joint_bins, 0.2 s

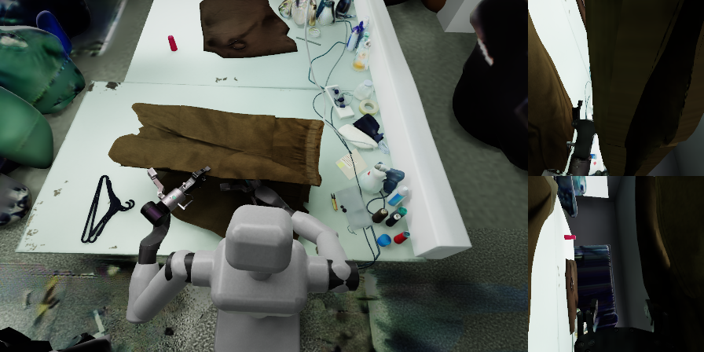R joints 37 6 -66 -68 -51 22 -22, 569 143 238, 81 53 23, -20 -13 97, 68. L joints 28 35 -31 -129 -146 34 28, 397 235 327, 80 -60 -9, 4 -10 99, 22. Camera -149 -1 1288, 49 1 -87, 5 -100 2

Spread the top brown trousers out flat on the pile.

134 123 131 143 131 119 124 255 128 129 128 128 128 127 128 0
